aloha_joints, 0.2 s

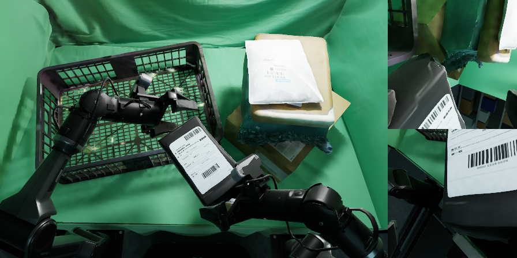R joints 44 53 -53 32 57 7, 101 -56 274, 10 73 -68, 52 -62 -59, 100. L joints -19 85 -79 -52 63 -19, 305 43 294, 18 -82 -54, 16 -52 84, 100. Camera 13 -10 886, 40 3 -92, 4 -100 -2
[-0.324, 1.480, -1.386, -0.904, 1.093, -0.324, 1.00, 0.772, 0.925, -0.932, 0.556, 0.994, 0.120, 1.00]

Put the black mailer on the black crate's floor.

[-0.173, 1.425, -1.346, -0.910, 1.130, -0.344, 1.00, 0.708, 1.156, -1.118, 0.551, 0.904, 0.096, 1.00]
